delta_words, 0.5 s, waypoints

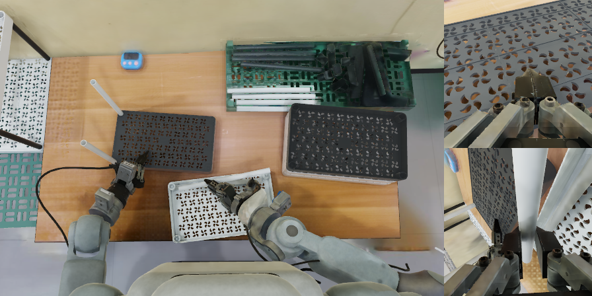R -41 1025 127, -66 57 49, 25 78 -57, 14. L -226 1067 223, 36 47 81, 91 1 -41, 0. Camera 1104, 0 98 22, 100 0 0

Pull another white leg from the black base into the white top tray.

R left 14 down 57 near 33 tipnear 6 cw 4 tipleft 9 close 14 L right 0
